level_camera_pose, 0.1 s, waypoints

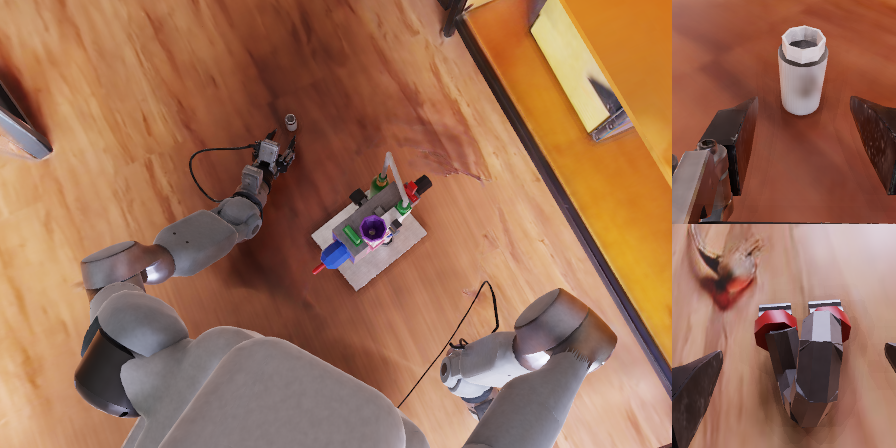R 411 1374 -233, 49 61 -62, -87 30 -40, 87. L -132 1384 534, 30 44 85, 94 0 -33, 50. Camera 1427, 0 98 21, 100 0 0
R603844192549561438413530460087 L467846384530544585594500467050

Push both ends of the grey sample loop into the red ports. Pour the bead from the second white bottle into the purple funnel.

R605847189552559438415530457088 L468847386521544587597500476050
